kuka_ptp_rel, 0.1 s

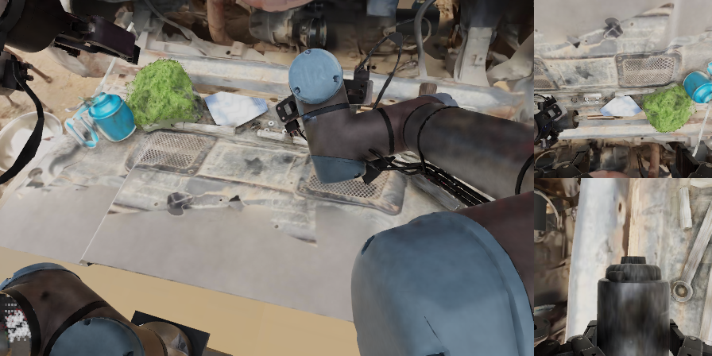R joints 118 -59 102 -163 -102 -70, 595 107 116, 52 6 -85, -85 -9 -52, 70. L joints 72 -126 112 -102 -82 -14, 373 360 445, 47 -1 -88, 2 100 0, 87. Camera 76 2 787, 41 24 -88, 27 -95 -13

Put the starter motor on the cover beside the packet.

R: PTP_REL {A1 0.46, A2 0.46, A3 -0.62, A4 0.34, A5 -0.37, A6 0.62}
R: GRIP(29.1)
